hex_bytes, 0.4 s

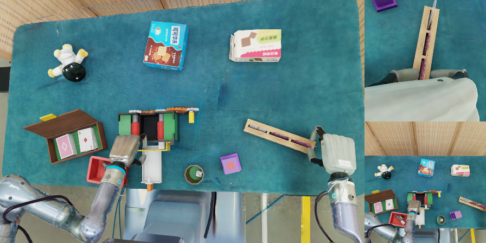R 244 807 8, -48 85 22, 20 -14 97, 17, tips -4 98 109, -20 125 138, -25 92 89, -46 87 89, -60 89 72. L -289 812 -17, 58 80 -15, 3 17 99, 20, tips 23 95 108, 48 125 132, 43 85 81, 56 87 66, 71 88 55. Camera 906, -19 98 10, 98 19 0

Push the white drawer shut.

800800800800800800D9F8008008008008008008008008008008008008008008008DB83355292D6B8619DFB8008008007FD7E27F6800800800800800800800800800
